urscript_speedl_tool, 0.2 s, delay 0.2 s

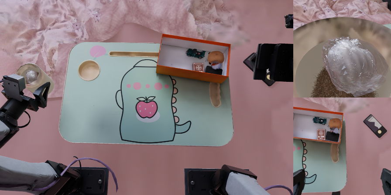R 279 410 202, 3 87 49, 100 -1 -5, 90. L -380 657 250, 32 32 89, 95 -4 -32, 79. Camera 920, -1 96 28, 100 1 0

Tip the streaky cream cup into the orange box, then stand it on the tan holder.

speedl(in_tool([0.000, 0.000, 0.000, 0.00, 0.00, 0.00]), a=5) # right
rq_move(0) # right
speedl(in_tool([0.139, 0.172, 0.163, -0.22, -0.10, 0.61]), a=5) # left
rq_move(150) # left
